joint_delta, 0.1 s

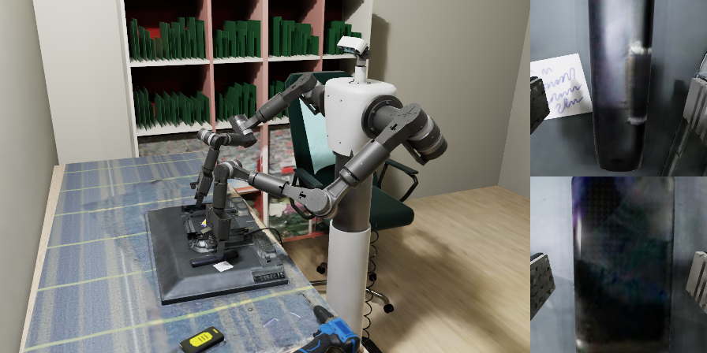R joints -42 68 44 -85 32 93 47, 616 -276 93, 33 -5 -94, -16 -99 0, 79. L joints -136 -96 143 -64 -27 95 -55, 648 179 97, 11 2 -99, 10 -99 -1, 80. Camera 980 1619 903, -32 -88 -34, -94 34 0

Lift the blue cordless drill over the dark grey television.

R502502509501506506506501
